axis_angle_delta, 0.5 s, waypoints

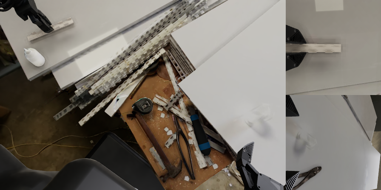R 379 -239 313, 81 9 -57, 14 -99 4, 103. L 300 607 113, 10 -19 -98, -45 -89 12, 19. Camera 169 23 943, 18 15 -97, 63 -78 0

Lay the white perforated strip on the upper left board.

left position: -0.1 0.6 -1.1; rotation: -0.12 0.43 -0.90 0.3; gripper: 0.0
